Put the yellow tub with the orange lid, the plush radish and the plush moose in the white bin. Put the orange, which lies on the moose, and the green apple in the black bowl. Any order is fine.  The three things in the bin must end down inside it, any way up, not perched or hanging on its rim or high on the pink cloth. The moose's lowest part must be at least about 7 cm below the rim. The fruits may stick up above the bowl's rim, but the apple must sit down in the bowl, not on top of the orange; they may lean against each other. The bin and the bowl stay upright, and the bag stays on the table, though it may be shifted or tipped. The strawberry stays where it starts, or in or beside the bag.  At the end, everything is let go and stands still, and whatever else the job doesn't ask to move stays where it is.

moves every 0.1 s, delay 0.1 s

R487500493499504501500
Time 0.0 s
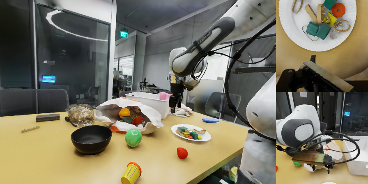C508 R560549426514598513440519422088e603434322

R473500486499507502500
R469500483499508502500
R463499479498510503500
R461499477497512503500
R461499476497512503500
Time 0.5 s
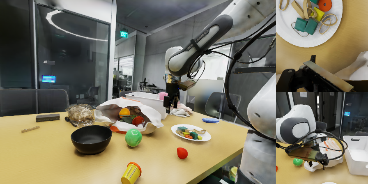C508 R551549422512599513434517427088e602434323

R459498476497513503500
R457497477496513503500
R458497478496513502500
R457497479496513502500
R456497478496513502500
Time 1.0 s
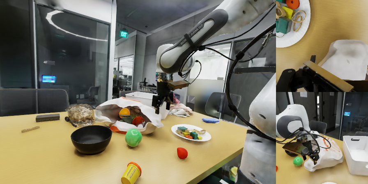C508 R536549413508599509424512437088e600434323

R457497478496513502500
R457497478496513502500
R456497478496514502500
R457498478496513502500
R458498479496513502500
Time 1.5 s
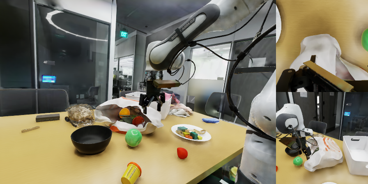C508 R520549404504600505415506448088e596434326

R462498480497512502500
R466498483497511502500
R471498486497509501500
R476498489497508501500
R480498491497506501500
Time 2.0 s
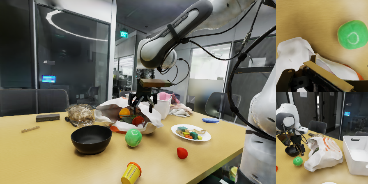C508 R508549398502600503409503459088e592434328

R483498492498506501500
R485498493498505501500
R486498493498505501500
R486498493498504501500
R485498493498504501500
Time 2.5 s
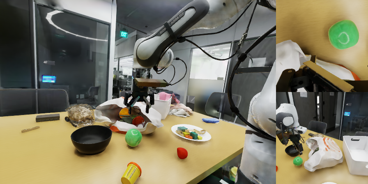C508 R503549395501600502407501463088e590434329

R486498494498504501500
R488498495498503500500
R491498497
R493498498
R495498498
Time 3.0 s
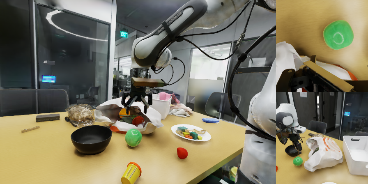C508 R501549394500600501406501465088e589434329

R495498497
R497498497
R498499498
hold
hold
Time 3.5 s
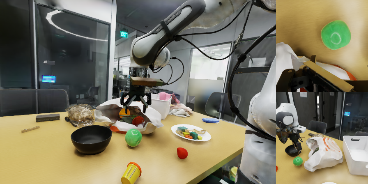C508 R499548394500600500406500467088e588434330

hold
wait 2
R501506497500494501500
R501511495500488501500
R502519492500481501500
R503525491501476501500
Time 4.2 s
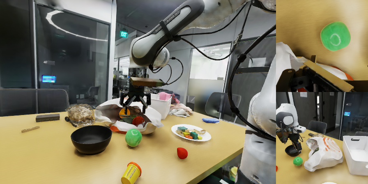C508 R499549393501600499408501462088e587434331

R503529492501474502500
R504530494501473502500
R504537496502478502500
R504544498502484502500
R504541500502489502500
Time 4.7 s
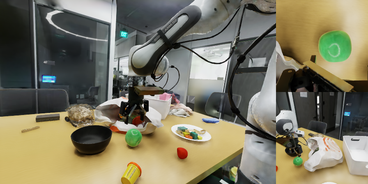C508 R499559389502600498421500439088e584434333

R504538502502493502500
R503534504503495502500
R502536505503496502500
R503540505503496502500
R504532505503496501500
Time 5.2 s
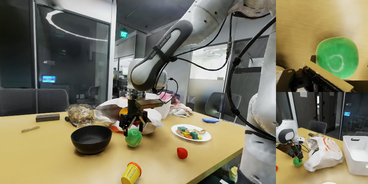C508 R499573388501600497424499435088e578436338

R504522505503496501500
R503511506503496501500
R503504506503497502500
R503500507503497502460
R503500507503497502460
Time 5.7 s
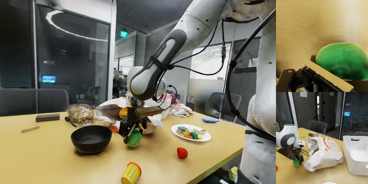C508 R500580387502600497424499435086e573437342

R503500506503497502460
R503501505503497502460
R504501504503497501460
R504501502502497501460
R504501500501498500460
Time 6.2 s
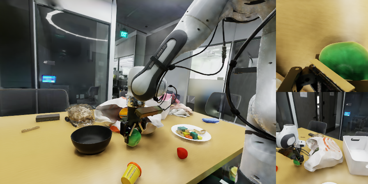C508 R499580389500600499425500433075e573437342

R504501499
R504501499
R504501499
R504501499
R503483499
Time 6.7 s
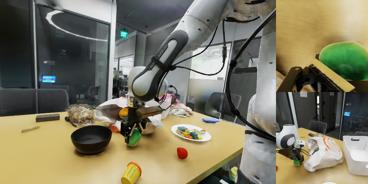C508 R499580389500600500426500432075e574437341

R502465498
R497445497
R491428497
R479422494
R468423491
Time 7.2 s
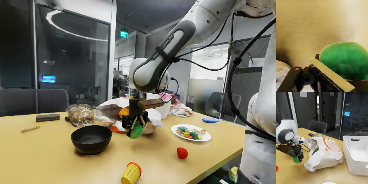C508 R500568390501600501427501432075e580435336

R459433487
R453442484498502501490
R462462486497503500490
R474477489497503500490
R484489493497504499490
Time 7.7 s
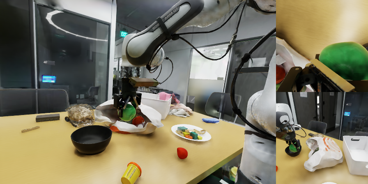C508 R490548387499600503428502430075e585434331

R488494494496504499490
R489495495496503499490
R488494495497503499490
R489493496498502500490
R492495498
